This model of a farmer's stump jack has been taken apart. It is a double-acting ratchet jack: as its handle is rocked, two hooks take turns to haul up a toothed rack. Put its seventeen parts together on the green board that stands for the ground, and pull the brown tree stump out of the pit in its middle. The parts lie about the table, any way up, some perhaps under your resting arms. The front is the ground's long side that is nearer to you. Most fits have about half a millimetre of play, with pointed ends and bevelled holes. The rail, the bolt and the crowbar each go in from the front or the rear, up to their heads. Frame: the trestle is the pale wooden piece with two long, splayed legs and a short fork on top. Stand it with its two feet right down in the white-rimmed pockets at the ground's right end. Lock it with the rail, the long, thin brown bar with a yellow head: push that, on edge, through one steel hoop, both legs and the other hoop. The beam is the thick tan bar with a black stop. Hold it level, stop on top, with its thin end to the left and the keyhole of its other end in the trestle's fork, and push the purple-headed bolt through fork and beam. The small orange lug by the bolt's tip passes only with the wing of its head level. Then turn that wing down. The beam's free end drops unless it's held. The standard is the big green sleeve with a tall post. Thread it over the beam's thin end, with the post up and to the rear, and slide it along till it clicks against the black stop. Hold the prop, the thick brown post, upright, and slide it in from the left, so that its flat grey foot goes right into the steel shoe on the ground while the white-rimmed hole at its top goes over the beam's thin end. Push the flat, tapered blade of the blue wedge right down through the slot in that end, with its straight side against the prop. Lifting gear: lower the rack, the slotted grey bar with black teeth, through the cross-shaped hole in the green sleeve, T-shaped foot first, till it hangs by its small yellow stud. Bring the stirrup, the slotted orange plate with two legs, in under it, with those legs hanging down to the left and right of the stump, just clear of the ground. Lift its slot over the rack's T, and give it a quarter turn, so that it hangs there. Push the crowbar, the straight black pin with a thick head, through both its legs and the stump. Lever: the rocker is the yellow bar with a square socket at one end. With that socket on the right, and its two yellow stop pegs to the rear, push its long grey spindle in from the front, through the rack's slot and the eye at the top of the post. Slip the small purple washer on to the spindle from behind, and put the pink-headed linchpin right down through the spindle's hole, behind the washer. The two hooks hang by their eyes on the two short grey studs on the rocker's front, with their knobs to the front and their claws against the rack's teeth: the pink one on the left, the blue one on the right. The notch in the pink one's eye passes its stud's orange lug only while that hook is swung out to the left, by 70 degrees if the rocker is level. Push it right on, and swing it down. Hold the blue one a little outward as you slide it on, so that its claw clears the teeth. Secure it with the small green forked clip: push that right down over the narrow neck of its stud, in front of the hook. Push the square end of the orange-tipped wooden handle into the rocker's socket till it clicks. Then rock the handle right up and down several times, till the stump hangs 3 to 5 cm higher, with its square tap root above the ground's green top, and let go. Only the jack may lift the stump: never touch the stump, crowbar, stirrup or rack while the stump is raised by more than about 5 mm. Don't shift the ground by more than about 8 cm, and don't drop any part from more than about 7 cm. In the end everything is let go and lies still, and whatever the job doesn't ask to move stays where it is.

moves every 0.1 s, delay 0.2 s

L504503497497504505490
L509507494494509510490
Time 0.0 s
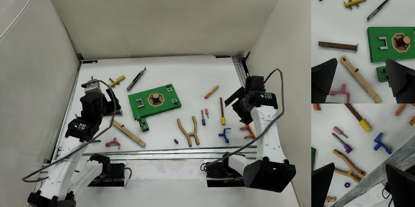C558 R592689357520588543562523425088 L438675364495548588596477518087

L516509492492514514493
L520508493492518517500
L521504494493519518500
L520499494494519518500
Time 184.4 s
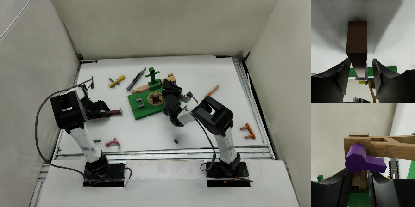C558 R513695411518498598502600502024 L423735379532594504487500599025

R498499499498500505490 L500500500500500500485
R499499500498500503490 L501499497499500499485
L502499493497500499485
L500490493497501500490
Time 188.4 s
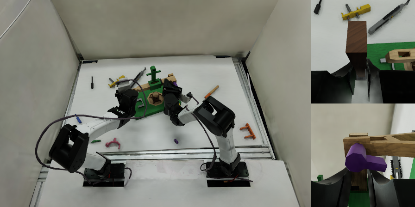C558 R514695411518501598496600500024 L453702390472535589596501529016

L503492508510494500490
L500492508510494499490
L500496507508495499490
L499495506507495499490
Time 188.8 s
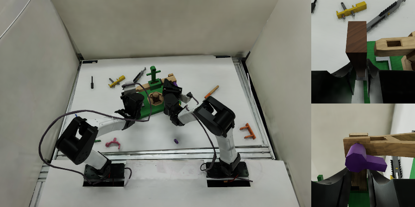C558 R514695411518501598496600500024 L456705391471532590595502530016

L499494505507495500490
L499492505507495500490
L499494505507496500490
L498495504506496500490
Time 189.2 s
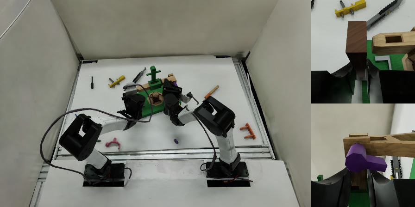C558 R514695411518501598496600500024 L457708391471532590595503530016

L497496504506496500490
L497497503505496501490
L497497503504496501490
L497497502503496501490
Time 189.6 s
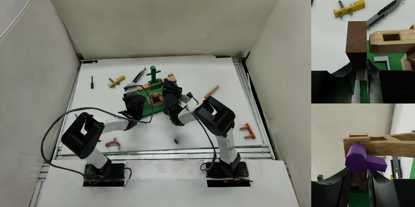C558 R514695411518501598496600500024 L457709392471531590595502530016

L497496501503497501490
L497496501502497501490
L497496501502497501490
L497496501502497501490
L497497501502497501490
L497497501502497501490
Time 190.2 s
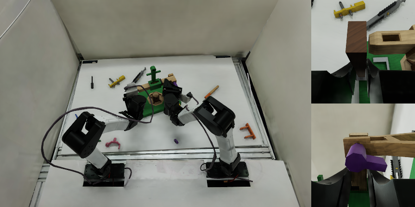C558 R514695411518501598496600500024 L457709392470530591595502531016

L497496501502498501490
L497497501
L498497501
L499497501
